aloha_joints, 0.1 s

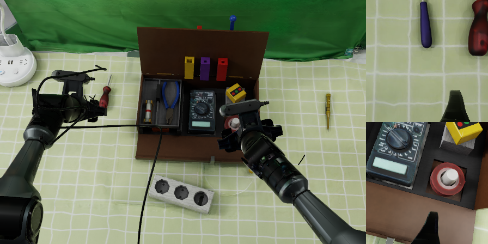R joints 33 98 -71 -28 37 34, 402 -112 152, 57 4 -82, 27 -95 14, 66. L joints -2 106 -78 -1 40 2, 452 295 105, 42 -2 -91, -2 -100 2, 46. Camera 11 9 1027, 42 3 -91, 7 -100 0
[-0.035, 1.848, -1.360, -0.015, 0.703, 0.039, 0.46, 0.580, 1.714, -1.247, -0.487, 0.652, 0.592, 0.67]

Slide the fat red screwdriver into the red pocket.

[-0.060, 2.011, -1.593, 0.005, 0.813, 0.021, 0.45, 0.583, 1.641, -1.136, -0.543, 0.543, 0.539, 0.67]
